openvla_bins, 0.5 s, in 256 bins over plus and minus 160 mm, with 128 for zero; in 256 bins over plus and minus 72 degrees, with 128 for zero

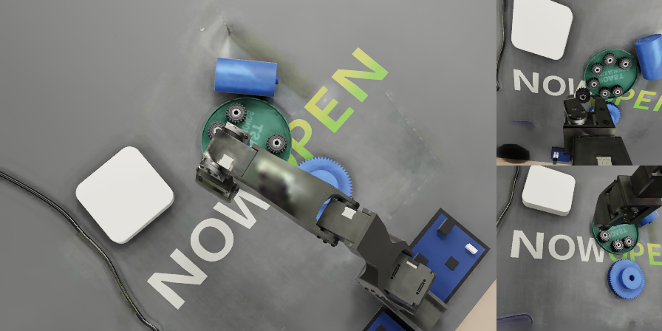R -22 15 658, 2 20 98, 52 -84 16, 19. Camera 714, 0 -19 -98

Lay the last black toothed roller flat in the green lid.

156 84 164 129 135 173 21
